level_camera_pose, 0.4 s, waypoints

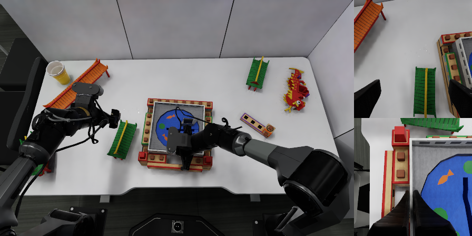R -24 754 225, -56 83 4, 7 0 100, 3. L -248 650 320, 10 86 51, 98 0 -19, 98. Camera 852, -2 91 42, 100 2 0
R494688306444583504507500600003 L438662330510586551598500481098

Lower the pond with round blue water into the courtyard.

R494693307445583504507500600000 L438662330510585551598500481098
